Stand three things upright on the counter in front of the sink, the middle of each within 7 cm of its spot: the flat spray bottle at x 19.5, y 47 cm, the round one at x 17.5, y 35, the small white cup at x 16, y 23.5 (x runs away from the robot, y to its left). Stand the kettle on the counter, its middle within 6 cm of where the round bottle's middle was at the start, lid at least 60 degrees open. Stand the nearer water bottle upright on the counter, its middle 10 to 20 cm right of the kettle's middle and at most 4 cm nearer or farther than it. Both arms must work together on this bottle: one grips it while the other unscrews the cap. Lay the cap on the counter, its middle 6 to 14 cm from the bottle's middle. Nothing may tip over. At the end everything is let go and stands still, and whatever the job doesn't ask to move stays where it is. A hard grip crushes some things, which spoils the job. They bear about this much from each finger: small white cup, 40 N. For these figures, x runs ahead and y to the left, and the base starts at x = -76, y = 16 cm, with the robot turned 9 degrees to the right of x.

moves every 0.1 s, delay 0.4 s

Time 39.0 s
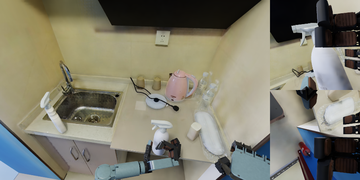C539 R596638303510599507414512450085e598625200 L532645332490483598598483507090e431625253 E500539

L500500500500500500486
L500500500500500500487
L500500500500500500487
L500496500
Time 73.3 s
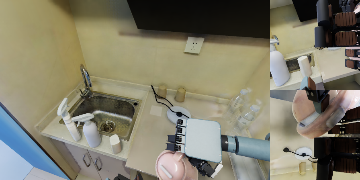C539 R542615305522594526575501434018e597629254 L484645292484517597598492517093e403625206 E500539

R511505507495501506490
R507503504497500503490
R507504505498500503491
R510505507497500505500
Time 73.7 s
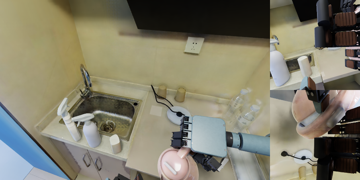C539 R547617309513597521575504434017e599630252 L484645292484517597598492517093e403625206 E500539

R511506507496500506500
R506504504497500504504
R507504504497500504500
R510505506496500505500
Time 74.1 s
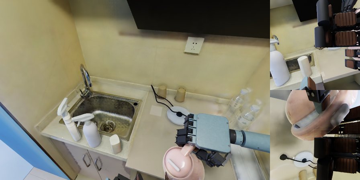C539 R550618311507598518574506434008e600630251 L484645292484517597598492517093e403625206 E500539

R510506506496500505500
R510507506496500505500
R510508506496500505500
R506505504498500503500
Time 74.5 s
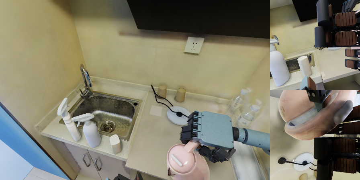C539 R554619314500599513573509433006e602629251 L484645292484517597598492517093e403625206 E500539

R505505504497500504500
R508506505496500505500
R509507506496500505500
R509508506497500505500
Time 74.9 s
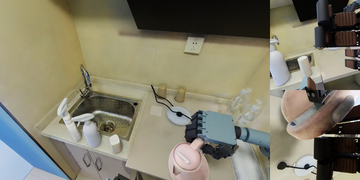C539 R557623316494599508573510432006e603629252 L484645292484517597598492517093e403625206 E500539

R507506504497500504500
R505504503498500503500
R503502502499500502526
R501501500499500501526
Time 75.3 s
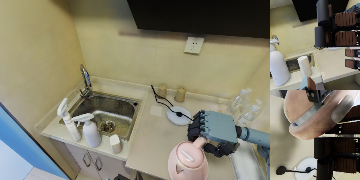C539 R561625319486599503572512432006e604629253 L484645292484517597598492517093e403625206 E500539

R500501500500500500510
hold
hold
hold
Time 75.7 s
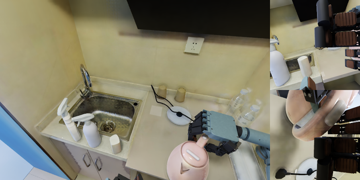C539 R562626320483599501572513432028e605628253 L484645292484517597598492517093e403625206 E500539

R504499499500500500523
R507498499500500500523
R509497498500500500514
R509497496500500500505
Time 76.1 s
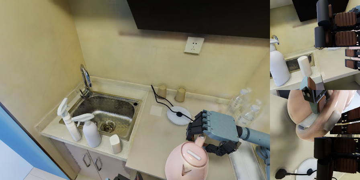C539 R562626320483599501572513432028e605628254 L484645292484517597598492517093e403625206 E500539

R505492498500500500511
R502488499500500499510
R501488500501500499505
R498489499501500500511
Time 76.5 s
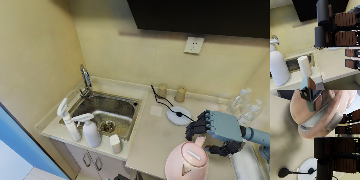C539 R566625319483598500572513432053e606628254 L484645292484517597598492517093e403625206 E500539

R496488498500500500511
R496488497500500500506
R497493498
R496493497501500500513
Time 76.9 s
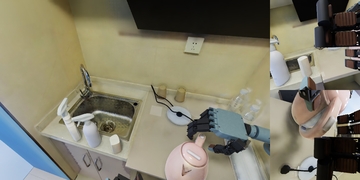C539 R566620318483599500572512432067e607627255 L484645292484517597598492517093e403625206 E500539

R494490495500500500512
R493490495500500500505
R494492496
R495492496501500500509
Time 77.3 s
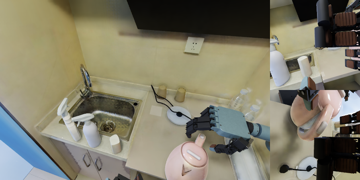C539 R564616316483599500572512432079e607627256 L484645292484517597598492517093e403625206 E500539

R494491495500500500509
R495494496
R498498499
hold
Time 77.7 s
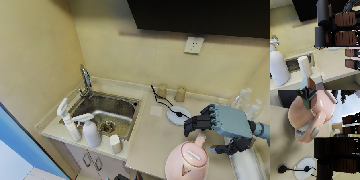C539 R562612314483599500572513432087e606627256 L484645292484517597598492517093e403625206 E500539

hold
hold
R497499500501501499500
R493498501
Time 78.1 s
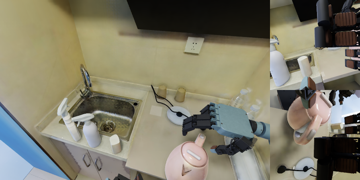C539 R561610313483599500572513432090e605628256 L484645292484517597598492517093e403625206 E500539

R489497501500501498500
R487496501500501497500
R487496501
R487496501501501498500
R487497501501502498500
R487498501501501498500
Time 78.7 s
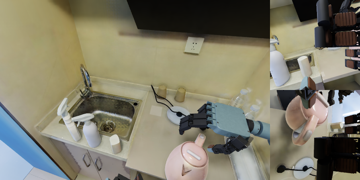C539 R556608314486599501571511431091e603628257 L484645292484517597598492517093e403625206 E500539

R486498501501501497500
R486497501501501497500
R489498501
R489499501501501499500
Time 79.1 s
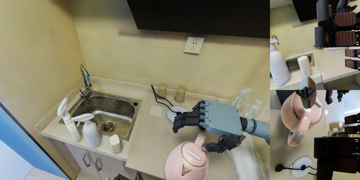C539 R551607314489599502570510430091e601628258 L484645292485517597598492517093e403625206 E500539

R488501501500502498500
R486501500500502497500
R486501501
R489501501501501498500
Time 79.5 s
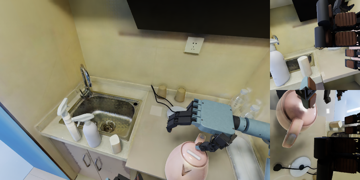C539 R546606315492600504569508428091e598628258 L484645292484517597598492517093e403625206 E500539

R490502500
R488502501501501498500
R488502501
R489502500501501498500
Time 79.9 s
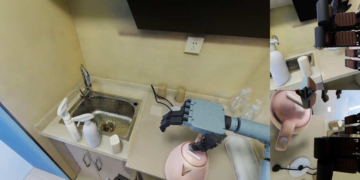C539 R540607315496600504568506427091e595628258 L484645292484517597598492517093e403625206 E500539

R490502500
R492502500500500499500
R492502501500501499500
R493501501
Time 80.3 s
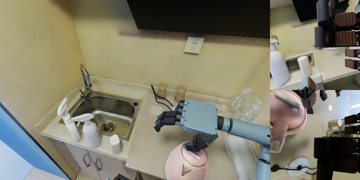C539 R535607315498600505567505426091e592628258 L484645292484517597598492517093e403625206 E500539

R494502500500500499500
R494502500
R495501500500501499500
R496501500
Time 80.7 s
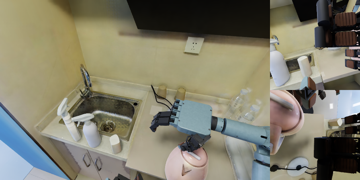C539 R532608316500600506566504425091e590628258 L484645292484517597598492517093e403625206 E500539

R496501500
R496501501501500499500
R496501501
R497501500
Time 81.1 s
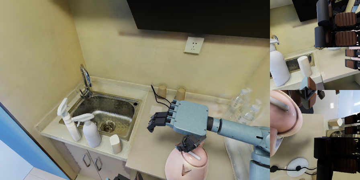C539 R530608316501600505565503424091e588628257 L484645292484517597598492517093e403625206 E500539

R498501500
R498501500500501499500
R498501500
R497500500
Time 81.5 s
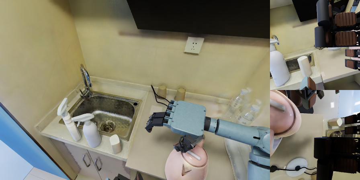C539 R528609316502600506565503424091e588628257 L484645292484517597598492517093e403625206 E500539

R497500500
R498501500
R498501500
R498501500
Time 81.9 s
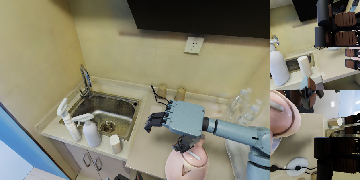C539 R527609316503600506565503424091e587628257 L484645292484517597598492517093e403625206 E500539

R498501501500500499500
R498501501
R497500500
hold
